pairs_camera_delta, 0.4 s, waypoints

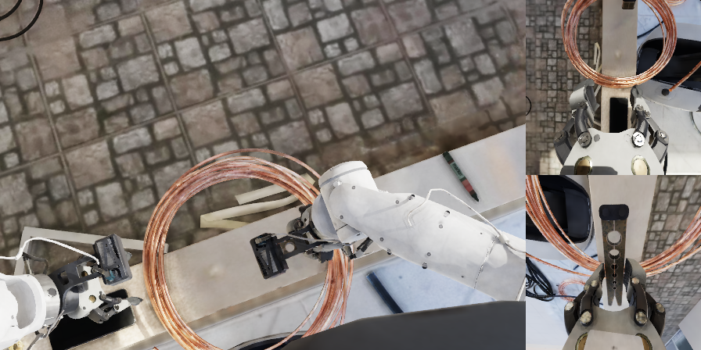R 74 119 1105, -23 34 91, -36 -90 24, 35. L -222 173 1024, 62 -6 78, 37 90 -23, 60. Camera 1203, 0 -25 -97

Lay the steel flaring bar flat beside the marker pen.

R: position x=+154 y=-66 z=+12 rotation rx=+0.5 ry=-0.2 rz=+0.6 grip=-17 | L: position x=+0 y=+0 z=+0 rotation rx=-0.1 ry=+0.0 rz=+0.0 grip=+1
